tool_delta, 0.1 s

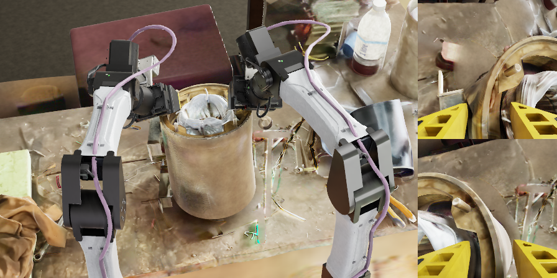R 78 1007 1016, -21 83 52, 98 17 13, 37. L -98 1023 1013, 44 74 52, 89 -45 -10, 38. Camera 1261, 0 74 67, 100 0 0

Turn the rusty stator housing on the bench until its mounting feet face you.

R488501504501495498501 L485499506501495500499
